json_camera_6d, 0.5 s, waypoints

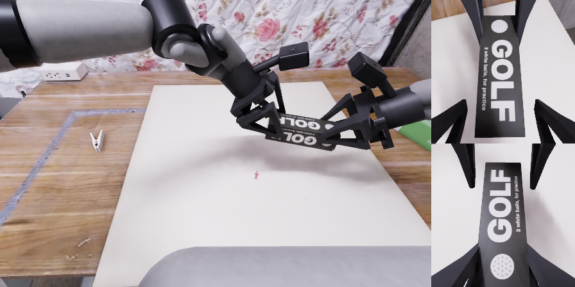R 200 -23 399, -76 29 58, 25 -70 67, 37. L 120 -42 408, 69 63 37, -26 69 -68, 66. Base. Camera 425, 0 -69 -72
{"right": {"position": [0.200, -0.023, 0.399], "rotation": [-0.599, -0.657, -0.458, 0.250, -0.697, 0.672], "gripper": 0.037}, "left": {"position": [0.120, -0.042, 0.408], "rotation": [0.674, -0.370, -0.639, -0.264, 0.687, -0.677], "gripper": 0.066}, "base": [0.000, 0.000, 0.000]}

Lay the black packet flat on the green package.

{"right": {"position": [0.256, -0.028, 0.407], "rotation": [-0.570, -0.715, -0.406, 0.384, -0.668, 0.637], "gripper": 0.026}, "left": {"position": [0.035, -0.082, 0.394], "rotation": [0.704, -0.232, -0.671, -0.383, 0.673, -0.633], "gripper": 0.046}, "base": [0.000, 0.000, 0.000]}
